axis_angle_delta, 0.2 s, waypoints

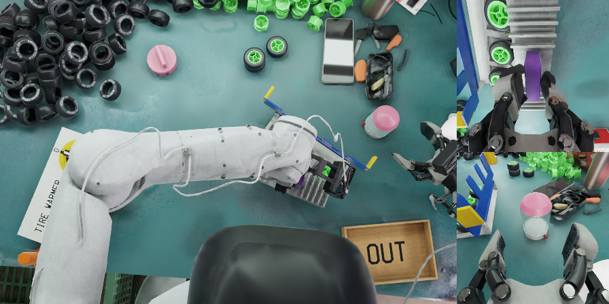R 433 -343 81, 64 75 -17, 76 -65 0, 88. L 330 -88 101, -6 -13 -99, -95 32 1, 22. Camera 167 31 1299, 17 1 -99, 7 -100 0

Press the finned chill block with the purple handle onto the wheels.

right position: 0.0 0.0 0.0; gripper: 8.9
left position: 3.1 -1.3 0.5; rotation: 0.00 -0.06 -1.00 8.6; gripper: 0.0
